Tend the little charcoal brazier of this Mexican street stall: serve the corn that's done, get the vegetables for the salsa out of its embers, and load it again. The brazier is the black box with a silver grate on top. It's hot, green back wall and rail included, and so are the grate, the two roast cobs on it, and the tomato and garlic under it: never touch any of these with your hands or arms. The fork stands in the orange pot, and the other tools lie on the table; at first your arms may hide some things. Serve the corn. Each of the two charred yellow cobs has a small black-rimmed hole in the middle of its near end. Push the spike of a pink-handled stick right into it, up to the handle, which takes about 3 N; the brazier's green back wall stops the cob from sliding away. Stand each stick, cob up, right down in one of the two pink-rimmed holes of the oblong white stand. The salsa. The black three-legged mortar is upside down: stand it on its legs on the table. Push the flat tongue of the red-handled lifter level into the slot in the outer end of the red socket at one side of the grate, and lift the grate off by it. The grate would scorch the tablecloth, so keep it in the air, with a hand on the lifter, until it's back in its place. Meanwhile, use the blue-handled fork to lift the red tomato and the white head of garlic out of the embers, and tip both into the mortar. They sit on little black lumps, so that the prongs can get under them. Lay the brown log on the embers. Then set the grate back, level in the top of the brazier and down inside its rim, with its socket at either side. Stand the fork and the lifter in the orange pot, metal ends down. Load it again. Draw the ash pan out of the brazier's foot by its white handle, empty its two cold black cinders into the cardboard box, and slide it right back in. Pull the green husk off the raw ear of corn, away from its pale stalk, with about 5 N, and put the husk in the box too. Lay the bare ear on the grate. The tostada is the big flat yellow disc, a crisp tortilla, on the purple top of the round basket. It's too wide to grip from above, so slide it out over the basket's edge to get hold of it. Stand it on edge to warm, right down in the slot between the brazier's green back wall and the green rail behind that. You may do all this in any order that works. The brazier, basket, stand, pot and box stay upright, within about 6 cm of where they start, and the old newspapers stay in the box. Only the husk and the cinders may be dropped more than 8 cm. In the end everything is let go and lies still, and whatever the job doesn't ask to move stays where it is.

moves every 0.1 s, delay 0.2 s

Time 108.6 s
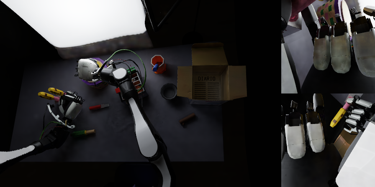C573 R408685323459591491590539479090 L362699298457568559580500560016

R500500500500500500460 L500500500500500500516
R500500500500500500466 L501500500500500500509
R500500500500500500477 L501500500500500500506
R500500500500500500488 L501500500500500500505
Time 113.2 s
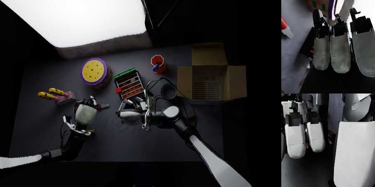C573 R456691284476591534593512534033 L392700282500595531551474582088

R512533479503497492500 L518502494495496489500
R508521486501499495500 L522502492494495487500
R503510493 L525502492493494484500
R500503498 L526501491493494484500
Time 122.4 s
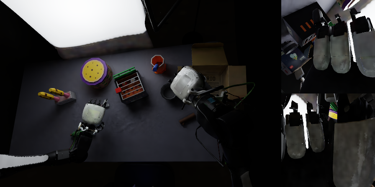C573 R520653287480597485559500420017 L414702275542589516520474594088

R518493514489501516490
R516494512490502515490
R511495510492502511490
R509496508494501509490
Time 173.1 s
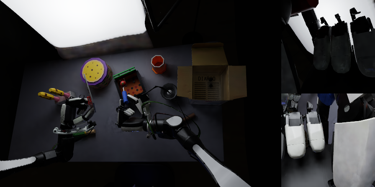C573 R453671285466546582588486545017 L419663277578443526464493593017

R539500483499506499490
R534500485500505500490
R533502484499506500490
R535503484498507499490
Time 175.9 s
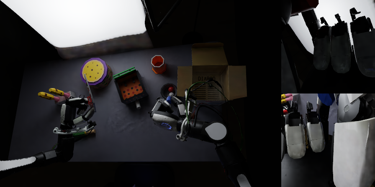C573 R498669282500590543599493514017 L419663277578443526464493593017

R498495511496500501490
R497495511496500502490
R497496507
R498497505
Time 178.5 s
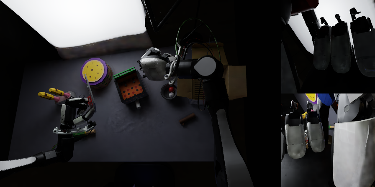C573 R490653322498595531599498511017 L419663277578443526464493593017

R492501511499501500490
R493503509498501499490
R494504509
R494504508498501499490
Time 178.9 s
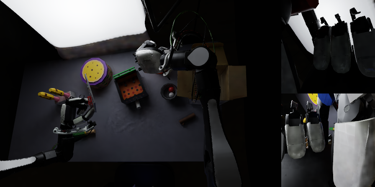C573 R487652327498595530599499510017 L419663277578443526464493593017

R495505507
R495504507498501499490
R495505507
R495504506498501499490
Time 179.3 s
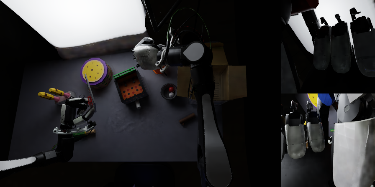C573 R485653331500596528600497508017 L419663277578443526464493593017

R497503503
R498501501
hold
hold
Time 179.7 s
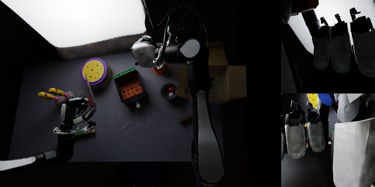C573 R484654332502596527600496507017 L419663277578443526464493593017

hold
R500514500
R500528500
R502538499
R504539498
R504525498
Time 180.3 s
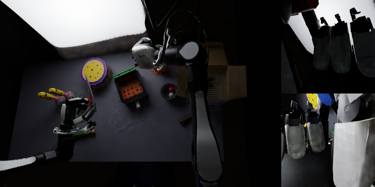C573 R483660333500596527600498508017 L419663277578443526464493593017

R503521495503500499490
R501519493507500499490
R501517491506500499490
R503517490504500498490
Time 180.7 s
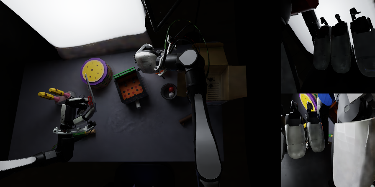C573 R483669332501595530600497508017 L419663277578443526464493593017

R503513492504501499490
R503511493504501499490
R503510493503501499490
R503509494503500499490
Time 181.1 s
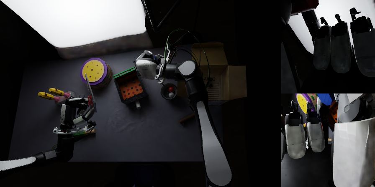C573 R483674330501593536600496507017 L419663277578443526464493593017

R502508495503500499490
R502509495503501499490
R502508496
R503505497
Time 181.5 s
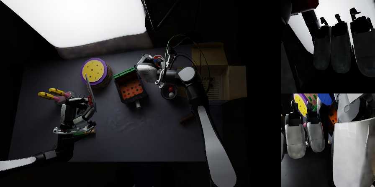C573 R483677328502591541600495507017 L419663277578443526464493593017

R503502499
R502500500
hold
hold
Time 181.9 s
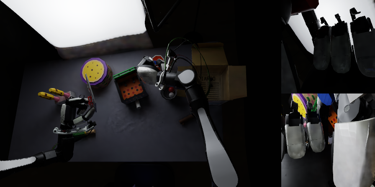C573 R483679327503591542600494506017 L419663277578443526464493593017

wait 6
R500500500501500500522
R501500500501500500522
R501500499500500500518
R500500500500500500512
R500500500500500500508
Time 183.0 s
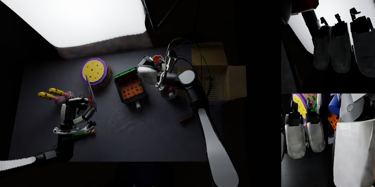C573 R483679327503590543600494506024 L419663277578443526464493593017

R499500500500499500507
R499500500500499500506
R500500500500500500505
R499500500500500500505
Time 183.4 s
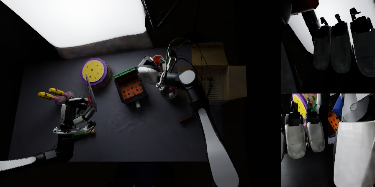C573 R483679327503590543600494506029 L419663277578443526464493593017

R499500500500500500505
R499500500500500500505
R500500500500500500505
R499489483
R499478467
R495481462499503501500
R495490468499507502500
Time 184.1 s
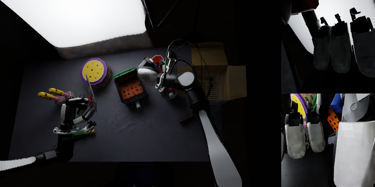C573 R484679326504590542600493505029 L419663277578443526464493593017

R492500467497510502500
R489505463496510502500
R488506463496510502500
R489506462496511503500
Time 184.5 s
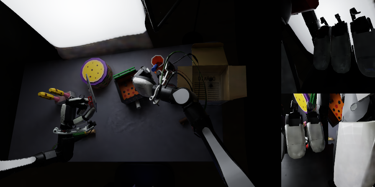C573 R480675312505592538600496496029 L419663277578443526464493593017

R491505461496512504500
R493504465496510504500
R497506465496512504500
R501508464496516504500
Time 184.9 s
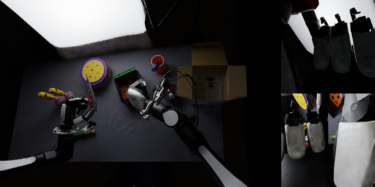C573 R476678298506595531598500481029 L419663277578443526464493593017

R502506474497511502500
R505508476498511502500
R511511476497515502500
R516516473496518503500
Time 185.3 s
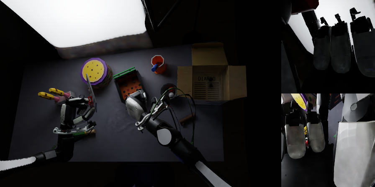C573 R476680287506597525594503465029 L419663277578443526464493593017

R517518474496517503500
R520521479495517502500
R521522482494518503500
R522523486494518503500
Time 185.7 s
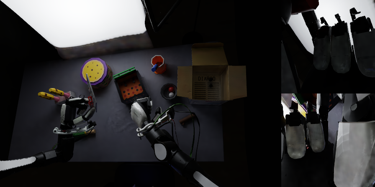C573 R481685279507598518584504446029 L419663277578443526464493593017

R522523488494517503500
R521522489495515503500
R519519491496513502500
R517515493497511501500
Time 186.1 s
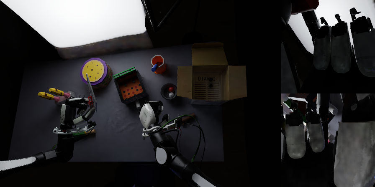C573 R489694274505600508568503427029 L419663277578443526464493593017

R510509496499507501500
R508508497499505501500
R507508496499505501496
R508508496499506501500
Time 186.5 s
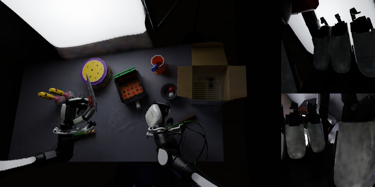C573 R495699271502600503556501417029 L419663277578443526464493593017

R507508497499505501500
R506507498499504501500
R506507498499504500500
R506506498499504500500
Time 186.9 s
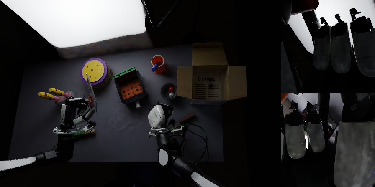C573 R497702269500600501550501413029 L419663277578443526464493593017

R505505498499503501500
R504503499
R503501500
R502501500
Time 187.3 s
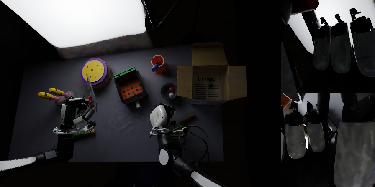C573 R498704268499600500547500411029 L419663277578443526464493593017

R502500500
hold
hold
hold
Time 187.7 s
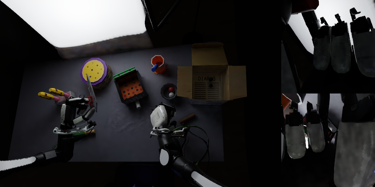C573 R499704268499600500546500411029 L419663277578443526464493593017

R514503500
R527504499
R540505498
R543505499500502497500
R531502500500502497500
R526502500500501497500
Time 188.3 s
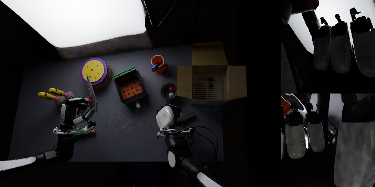C573 R504706268496600500547501412029 L419663277578443526464493593017

R521503500
R518503500
R512507500
R505510501
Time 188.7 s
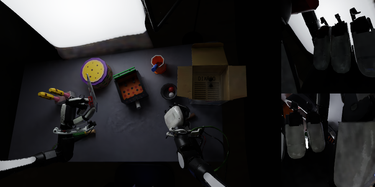C573 R513707268497600500547501412029 L419663277578443526464493593017

R502513500
R499512499
R499510499
R499509500
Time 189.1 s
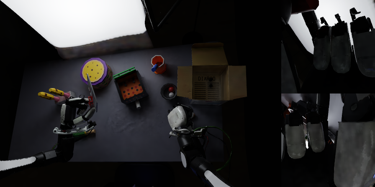C573 R517711268499600500546500411029 L419663277578443526464493593017

R499508500
R499508500
R499507500
R499507500
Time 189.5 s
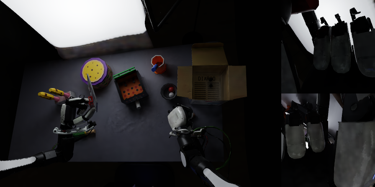C573 R517713268499600500546500411029 L419663277578443526464493593017

R499507500
R499507500
R499507500
R499507501
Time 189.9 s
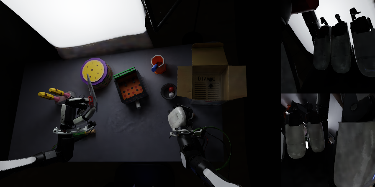C573 R517713268499600501546501411029 L419663277578443526464493593017

R499507501
R499507500
R499506500
R499506501
R499507501
R499507501
R499507500
R499507500
R499505501499500500472
R499503501499500500472
R498503500499500500481
R498502498499500500486
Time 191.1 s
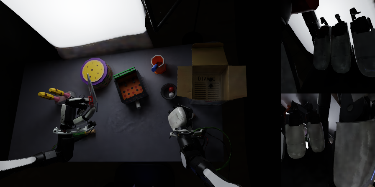C573 R517714268499600501546501411019 L419663277578443526464493593017

R498502498499500500486
R498502498499500500486
R498502498
R498502498
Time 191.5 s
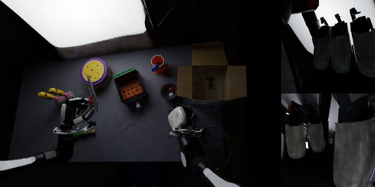C573 R518714268500600501546501411017 L419663277578443526464493593017

R498502498
R498502498
R498501499
R499501499
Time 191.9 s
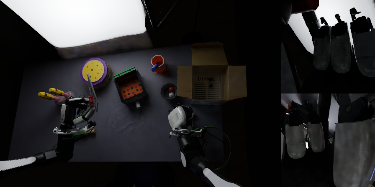C573 R518714268500600501546501411017 L419663277578443526464493593017

R499501498
R499501498
R499501499
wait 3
R498488499
R496476499
R484474503501496503490
R476475511504494504490
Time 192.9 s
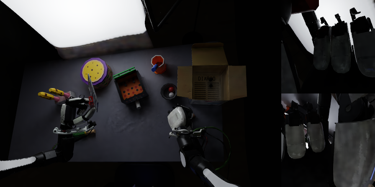C573 R516713266499600497546498411017 L419663277578443526464493593017

R485484510503496502490
R481487509502496503490
R476486512503494504490
R469483515504493505490
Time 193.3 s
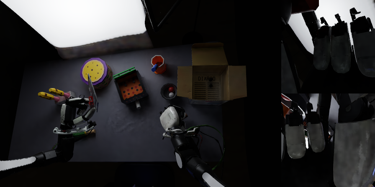C573 R507708267494600496552500414017 L419663277578443526464493593017

R469484518502494506490
R468485520501494506490
R470485522501494506490
R471484523502495506490
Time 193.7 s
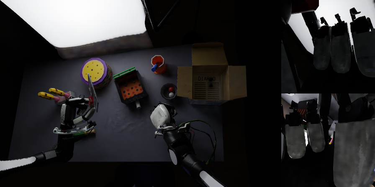C573 R495704269487599494560503420017 L419663277578443526464493593017

R471483524502495506490
R471482523502495506490
R469476528502494506490
R466470533503493507490
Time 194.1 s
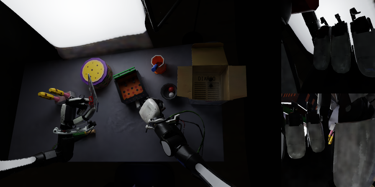C573 R482699275479597490566506425017 L419663277578443526464493593017

R470470537504495506490
R477473536504497505490
R482477534503498504490
R479482533502497502490
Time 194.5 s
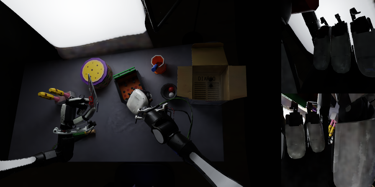C573 R470692282472595487571511431017 L419663277578443526464493593017

R476486534500496501490
R480490527500497501490
R479497527498497499490
R480503527496496497490
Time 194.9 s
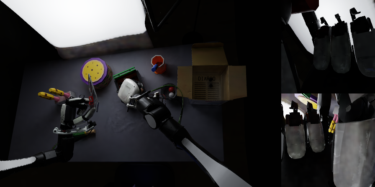C573 R460686293470594484575512435017 L419663277578443526464493593017

R485502523498498497490
R489505523498499497490
R495508523497500496490
R499507522498501496490
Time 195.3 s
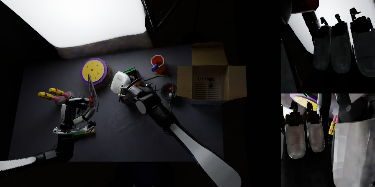C573 R453687299474594476579506439017 L419663277578443526464493593017

R500507516
R501508511
R503510509
R506510508
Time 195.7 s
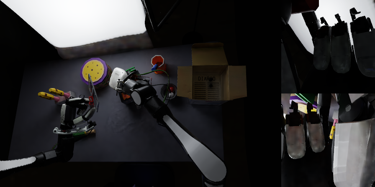C573 R451690303478593471580500440017 L419663277578443526464493593017

R506508508
R506507508
R506507508502502499490
R506507508
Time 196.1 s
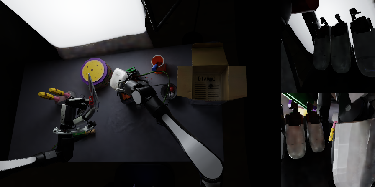C573 R450694303478593471580500440017 L419663277578443526464493593017

R506503508
R505501507
R506499507502502500490
R506499507
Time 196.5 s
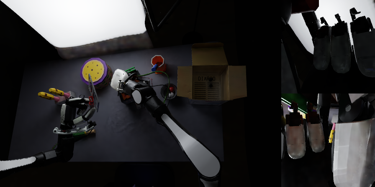C573 R450696304479593471580499440017 L419663277578443526464493593017

R507499508502502499490
R506499508502502499490
R504499505
R502499503
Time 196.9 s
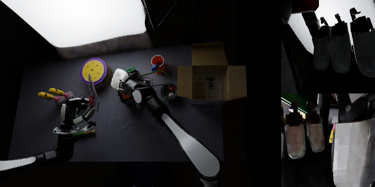C573 R451696304479593471580500440017 L419663277578443526464493593017

R502499501
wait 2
R501499501501500500514
R501500501500500500512
R500500500500501500509
